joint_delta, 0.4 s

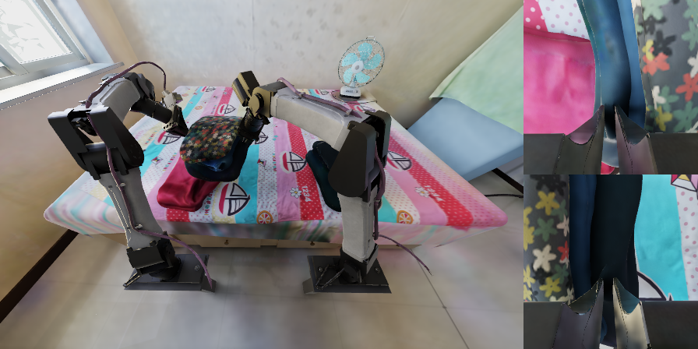R joints 41 117 118 -50 13 57, 405 62 226, 62 24 -75, -19 -87 -45, 9. L joints 16 124 127 -72 37 13, 465 313 208, 44 -50 -75, -18 -86 47, 10. Camera -86 -9 567, 67 1 -75, 1 -100 0

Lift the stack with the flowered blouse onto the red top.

R568570590455544549491 L566504512447509582490
